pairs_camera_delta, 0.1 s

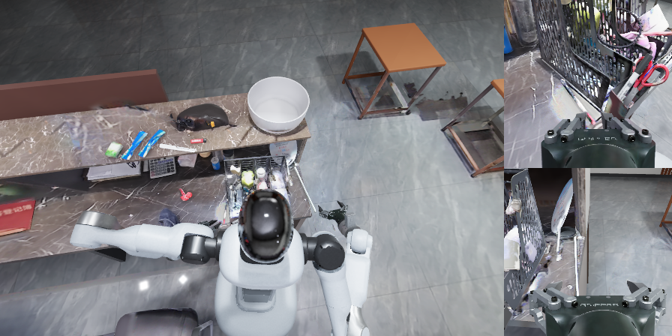R 394 182 1301, -17 -42 89, 98 -20 10, 102. L -181 290 1330, 53 -19 82, 78 49 -39, 25. Camera 1382, 0 -48 -88

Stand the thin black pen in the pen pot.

L: position x=-1 y=-20 z=+16 rotation rx=-12.6 ry=-4.9 rz=-6.6 grip=-7
